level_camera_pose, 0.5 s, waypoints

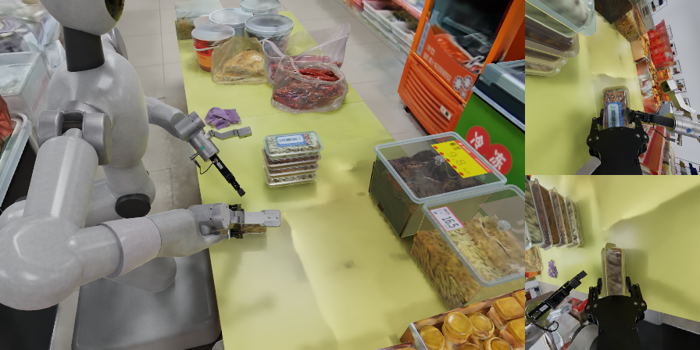R -63 810 641, 23 78 58, 6 58 -81, 57. L -68 783 738, 62 52 -58, 4 -76 -64, 51. Camera 887, 0 70 72, 100 0 0
R484702410523578558506558419057 L483696435562552442504424436051

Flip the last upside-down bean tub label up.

R484708402521564574504575434062 L484698428562553442504424435050
